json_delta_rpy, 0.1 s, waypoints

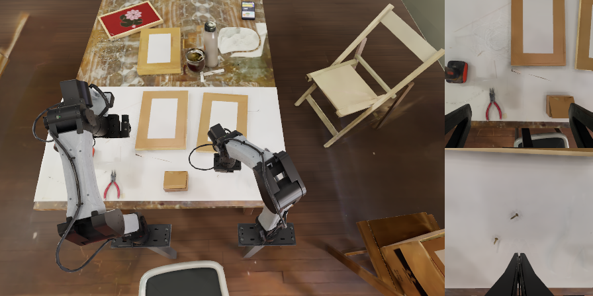R 244 -85 55, 4 2 -100, -3 -100 -3, 3. L 274 278 319, 47 0 -88, 3 -100 2, 98. Camera -160 -49 1002, 47 -2 -88, -2 -100 2

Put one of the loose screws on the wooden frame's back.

{"right": {"position": {"x": 71.2, "y": 78.9, "z": 30.0}, "rotation": {"roll": 3.2, "pitch": -3.7, "yaw": 0.5}, "grip": 0.00}, "left": {"position": {"x": 0.0, "y": 0.0, "z": 0.1}}}
